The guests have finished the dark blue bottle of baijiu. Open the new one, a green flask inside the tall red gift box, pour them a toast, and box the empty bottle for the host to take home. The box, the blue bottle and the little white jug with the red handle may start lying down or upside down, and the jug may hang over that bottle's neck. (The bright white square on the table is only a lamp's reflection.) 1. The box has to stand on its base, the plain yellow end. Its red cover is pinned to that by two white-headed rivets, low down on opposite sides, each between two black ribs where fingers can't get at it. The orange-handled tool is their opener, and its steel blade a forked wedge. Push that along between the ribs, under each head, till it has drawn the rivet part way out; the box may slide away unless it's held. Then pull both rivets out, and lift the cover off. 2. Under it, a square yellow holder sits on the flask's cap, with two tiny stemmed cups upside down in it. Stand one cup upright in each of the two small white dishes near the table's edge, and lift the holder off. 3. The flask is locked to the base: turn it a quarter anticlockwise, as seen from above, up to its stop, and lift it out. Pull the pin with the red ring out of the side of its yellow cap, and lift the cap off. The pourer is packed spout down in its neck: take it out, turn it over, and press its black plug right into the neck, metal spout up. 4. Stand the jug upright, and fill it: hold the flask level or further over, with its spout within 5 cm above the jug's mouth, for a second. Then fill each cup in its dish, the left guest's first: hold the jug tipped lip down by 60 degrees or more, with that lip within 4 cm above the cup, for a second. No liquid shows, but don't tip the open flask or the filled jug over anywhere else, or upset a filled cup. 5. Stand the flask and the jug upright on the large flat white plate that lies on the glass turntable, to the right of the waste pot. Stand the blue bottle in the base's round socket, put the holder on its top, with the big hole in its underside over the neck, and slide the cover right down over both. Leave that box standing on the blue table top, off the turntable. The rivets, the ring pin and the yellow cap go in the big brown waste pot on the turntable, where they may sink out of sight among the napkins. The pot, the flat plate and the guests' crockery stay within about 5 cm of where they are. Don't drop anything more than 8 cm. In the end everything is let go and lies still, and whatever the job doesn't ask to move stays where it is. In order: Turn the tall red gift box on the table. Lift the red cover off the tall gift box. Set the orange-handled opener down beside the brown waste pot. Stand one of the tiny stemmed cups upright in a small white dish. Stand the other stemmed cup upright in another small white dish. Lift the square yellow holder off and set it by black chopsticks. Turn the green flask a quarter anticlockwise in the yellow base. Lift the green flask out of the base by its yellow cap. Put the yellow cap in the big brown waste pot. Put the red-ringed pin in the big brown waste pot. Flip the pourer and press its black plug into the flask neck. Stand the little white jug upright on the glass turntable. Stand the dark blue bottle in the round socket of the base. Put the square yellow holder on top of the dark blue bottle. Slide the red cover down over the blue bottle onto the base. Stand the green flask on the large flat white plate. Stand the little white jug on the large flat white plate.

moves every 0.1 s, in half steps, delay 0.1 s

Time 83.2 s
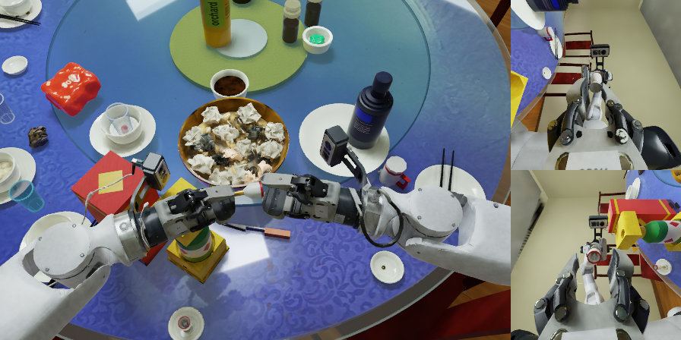C559 R499646329403501525501600500052e632639281 L491647327590500544500400500021e399627232

R484502497
R486500497
R492500498500500498460
R498500502500500498460
R500500502500500500460
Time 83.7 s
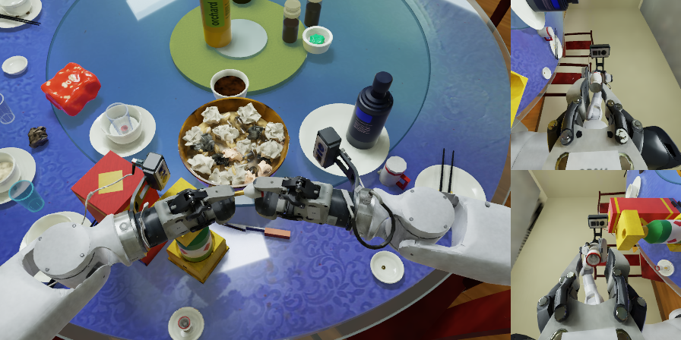C559 R496646328403501525501600500025e630639282 L491647327590500544500400500021e399627232

R500500500500500500475
R500500500500500500475
R500500500500500500475
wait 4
L500500498500500500521
L500500498500500500521
L500500500500500500518
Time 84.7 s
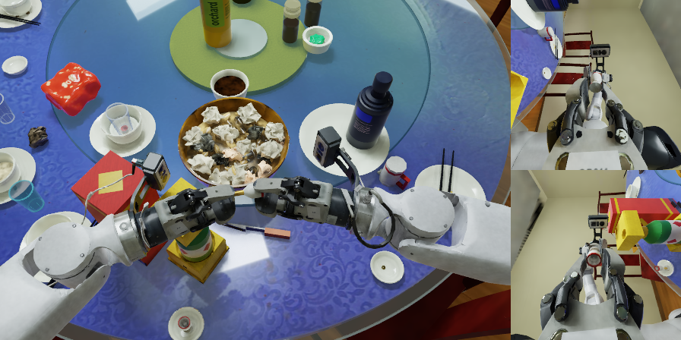C559 R496646328403501525501600500025e630639282 L491647327590500544500400500038e399627232

hold
hold
hold
hold
R515516509503500493490 L469500494500500502540
R529532518505498487490 L441500489501502504540
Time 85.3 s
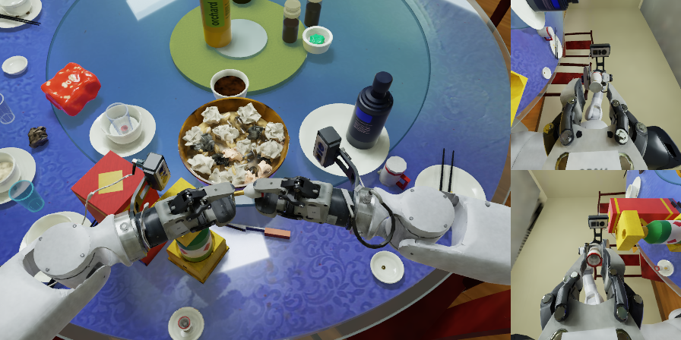C559 R497648328403503524503600501025e630639282 L489647326590500543500400500053e398627231

R532532524503500486490 L436500494501500504540
R517544528505500483490 L461496501504502513540
R505560527509498475490 L481492502506508522535
R499560524507498477490 L489486502506508520520
R499558526507498477490 L493486503506508522506
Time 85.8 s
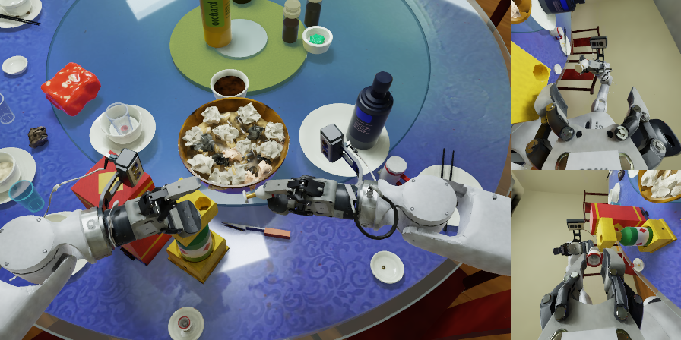C559 R501658334404516523518598507025e630638282 L480646325591509540511401497116e397627227

R501566529507496473490 L493488503507510526500
R501558527507498477490 L495486503508508522500
R499560526507498477490 L495490505508508522500
R499568528507496473490 L493494503507510526500
R501560525505498476490 L495492503506508522500
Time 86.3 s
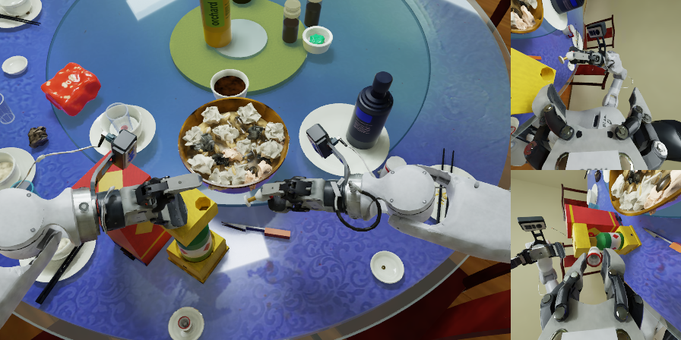C559 R501675341410537522541590515025e624635286 L478645325590528532533406489119e400622229

R505560525507498477490 L495494503506508523500
R508568524509494473490 L493498503506510530500
R507554518506496479490 L495496503506506522500
R513552517508496477490 L495500503506508523500
R519560516512492472490 L494508501506512532500
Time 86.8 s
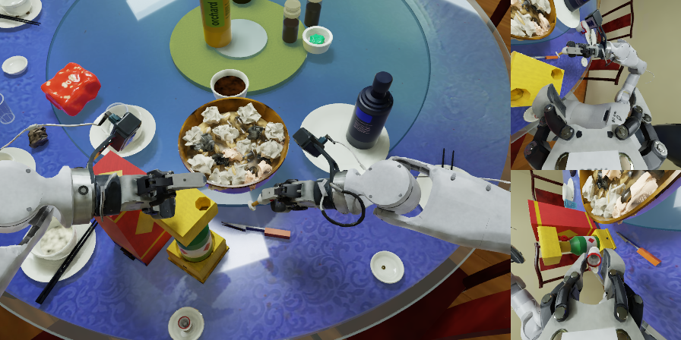C559 R502689346418553522558578523025e617633289 L476645326585546528551416481119e404616232

R530562512514488470490 L493506503508512534500
R537556509514486472490 L491510502508512534500
R544548502513486474490 L491512502508512534500
R549542497515484474490 L491512502508512534500
R558534487515482474490e507476485 L489512504507512536500
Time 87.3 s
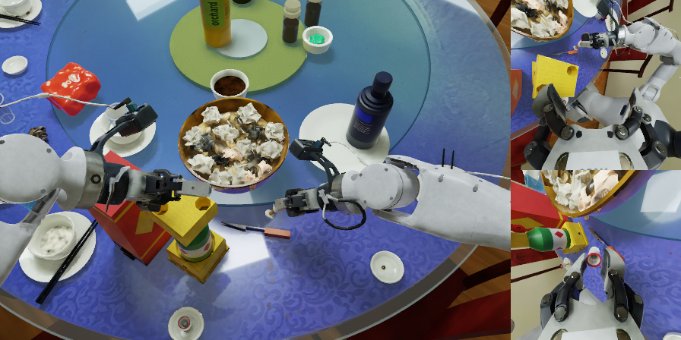C559 R512702348431570521571558541025e615630290 L474648326569568523572438469119e409609236

R565530480513480476490e514476480 L487514504507510536500
R541516488507488487490 L493508503506506520500
R541510486506488489490 L494508501505506517500
R556510474511480486490 L487514502505508525500
R551510479509486487490 L492508500506508522500
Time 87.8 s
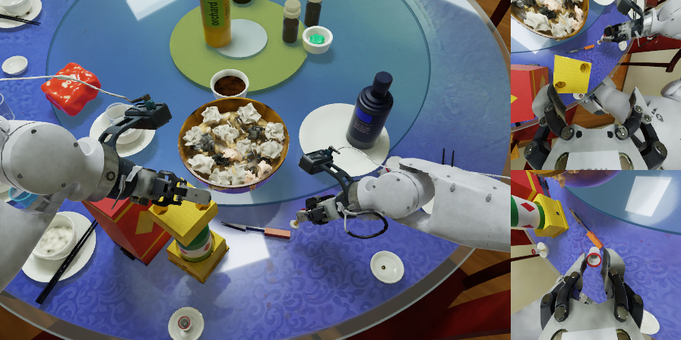C559 R526707343440578518571542557025e619626285 L471651327553582523582458460119e414605238

R549506477508486489490 L492508500506506520500
R559502471511480488490 L487512502506506523500
R563502469509482487490 L492512500506508523500
R561500469508482489490 L490512500506508523500
R563500467510480490490 L488514500505508525500
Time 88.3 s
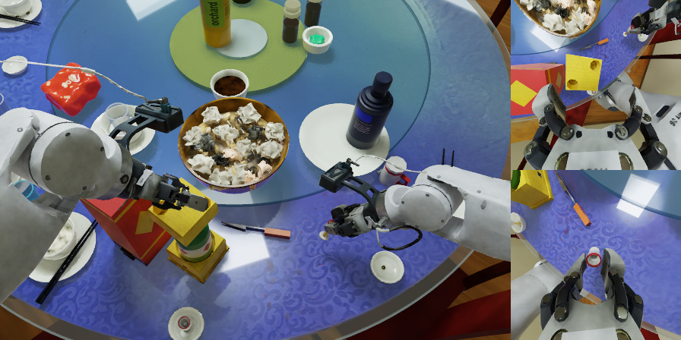C559 R540708337445582515564529571025e627625277 L467653328538589525585477453119e417601238

R563500469510482490490 L490512500506506523500
R563500469508482489490 L490512500506506523500
R563498467509480487490 L487512502508508524500
R563498469511482488490 L489512502508508524500e523476494
R561498469510482490490 L496508499504504513500e519480496
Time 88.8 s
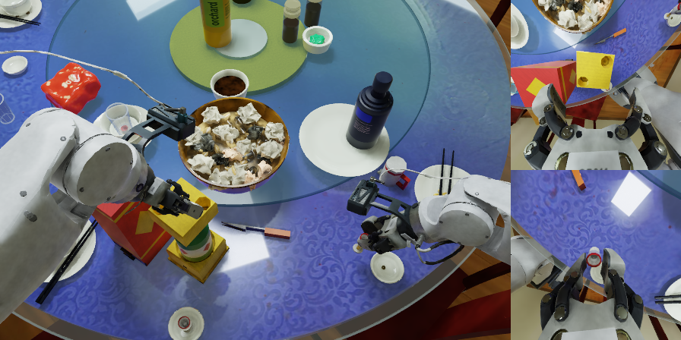C559 R557708329452587514553515584025e637627267 L464656329520593530585498447119e421597238

R561500467508482489490 L498504498
R556498472508482491490
R532498482505488495490
R527498487505492497490
R530500483505490495490e524532472
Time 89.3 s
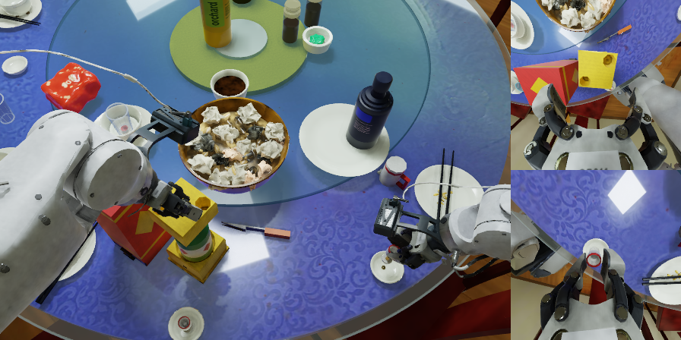C559 R569708323457589513542506591025e645633257 L464656328518594530585500447119e423596237

R527500485505492495490
R519498487505494497490
R516500491502494498490
R514500492502494498490
R511500494 Le509492498
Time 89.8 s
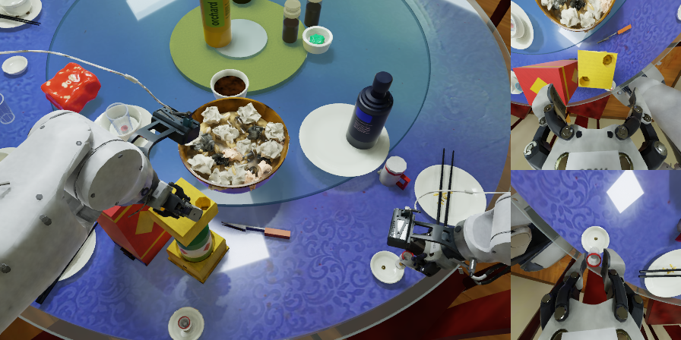C559 R575708321459590514536502593025e649638252 L464656328518594530585500447119e423595237

R510500492502496498490 Le511492498
R512500492
R509500494502496498490
R507500495
R503502496
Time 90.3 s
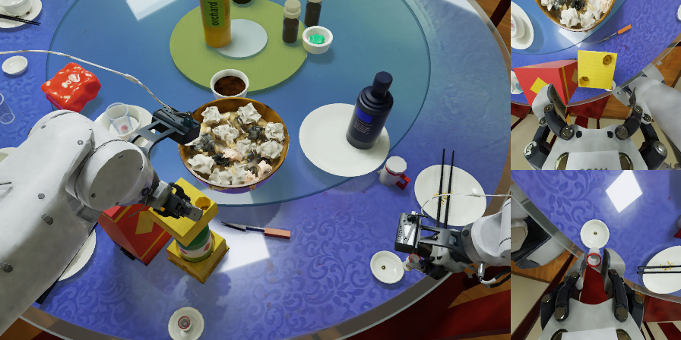C559 R578707319460591514534500594025e650641249 L464656328518594530585501447119e424594237

hold
hold
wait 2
Re492468500
Re484440501
R502502498e475428501
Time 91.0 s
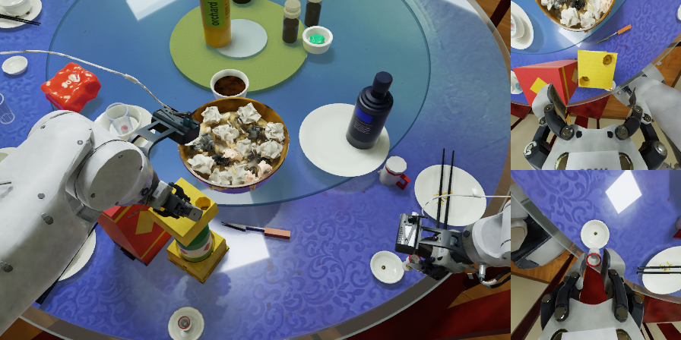C559 R577707319460590515533500594025e650638249 L464656328518594530585500447119e424594237

Re471428503
Re465422501
Re469436502
hold
hold
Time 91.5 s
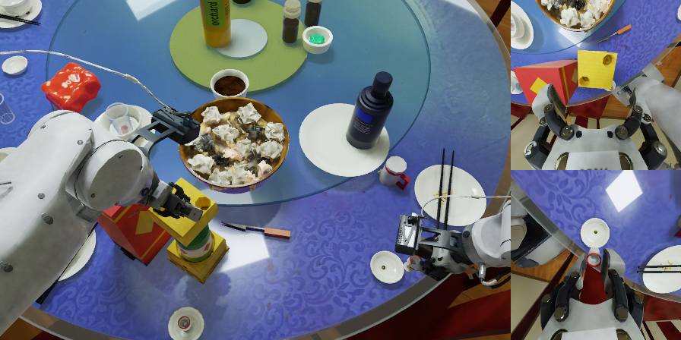C559 R578708319461591514533500594025e645626249 L464656328518594530585500447119e424594237

hold
hold
hold
hold
R487514506 L500530502498508500500
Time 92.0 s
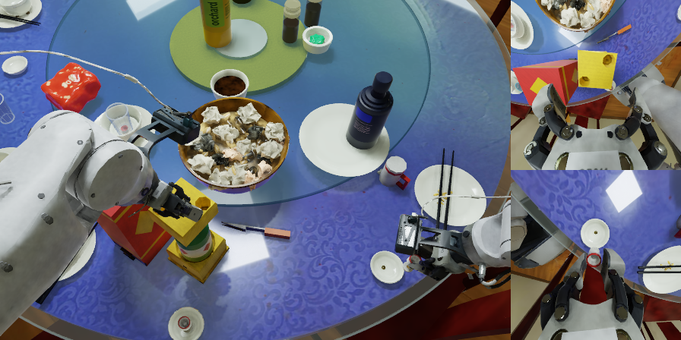C559 R578708319460591514533500594025e643624250 L464656328518594530585500447119e424595237

R473528511 L501558504498514500500
R476526510 L498558500498510502500
R478524508 L500548500498508500500
R480522510500498500490 L503542505498508500500
R482522509 L499542504
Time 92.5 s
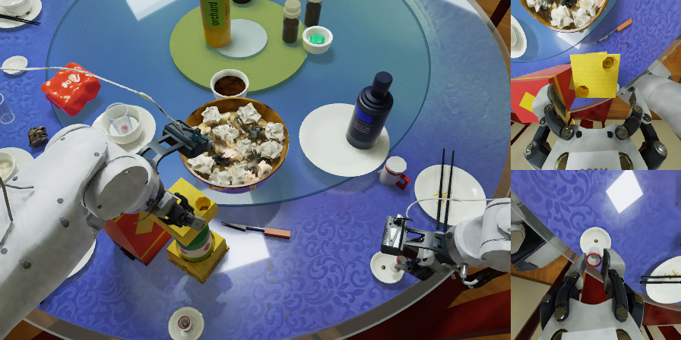C559 R572714321460591514533501594025e642625255 L465667329521594528579500439119e423597240

R488518508 L501534504
R493516505 L504526503
R497512506 L504522503
R499510506 L502518502
R499506506 L500512502
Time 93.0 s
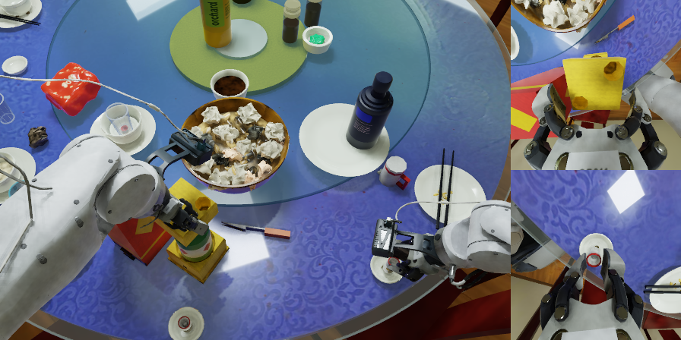C559 R570718321460591513532501595025e641626260 L466674331521594527579500438119e423599242

R499506504 L500506502500502500460
R499508504 L500504502500502500460
R499510504 L498502502500500500460
R499510504 L498500500500500500460
R501504504500500500519 L500500500500500500460
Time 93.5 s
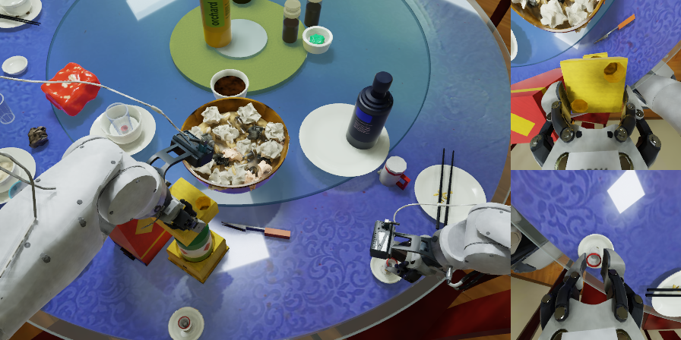C559 R570721322460591513532501595025e640626261 L466674331522594527578500438097e423599243

R501502504500500500519 L500500500500500500460
R502502502500500498516
hold
hold
hold
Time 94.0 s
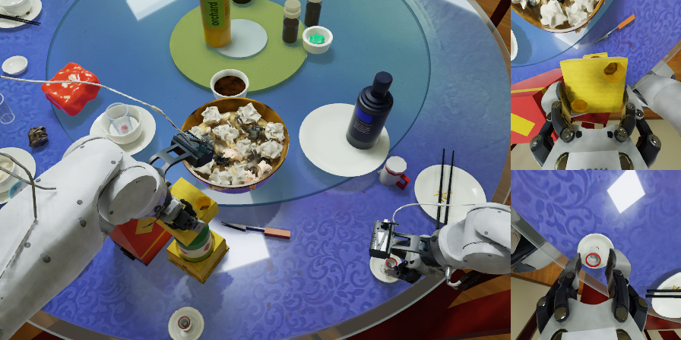C559 R570721322461591513532500595043e640625261 L466674331522594527578500437097e423599243

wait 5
R498458498500502502540 L498476500
R496418497500502502540 L498450500
R462414497500504508540 L501432504
R430432493497508514540 L503430505
R423454487495508513539 L492436498
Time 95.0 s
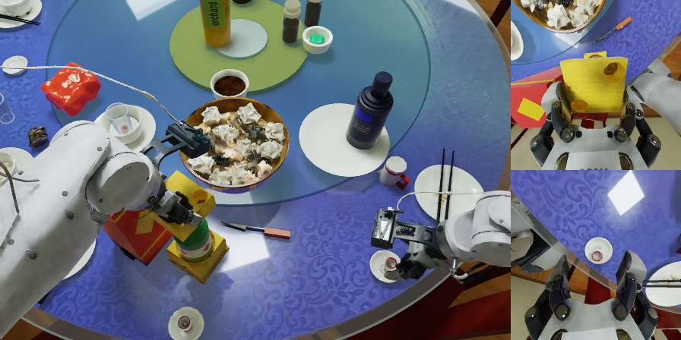C559 R563706321456589513537505593101e639621258 L465664330521594526578499438097e423597241

R431466489494506511524 L483440493
R435470488493504513509 L478444490
R434472491498506512500 L469444484
R434476493500508512500 L459444478
R432478491500506512500 L456444475
